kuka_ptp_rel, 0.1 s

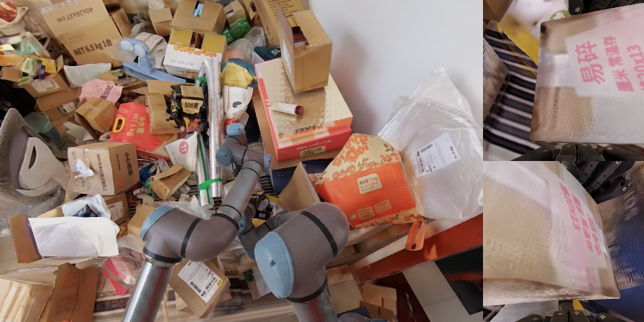R joints 109 -46 115 -186 -130 171, 594 -136 69, 54 -49 -69, 12 -76 63, 0. L joints 55 -24 38 -93 -104 -48, 712 -103 66, -28 -10 -95, -26 96 -2, 0. Camera 138 41 1095, 56 -11 -82, -23 -97 -2

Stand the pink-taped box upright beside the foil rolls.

R: PTP_REL {A1 0.14, A2 -0.45, A3 0.25, A4 -0.13, A5 -0.32, A6 -0.52}
R: GRIP(0.1)
L: PTP_REL {A1 0.13, A2 -0.18, A3 -0.26, A4 0.46, A5 -0.21, A6 0.15}
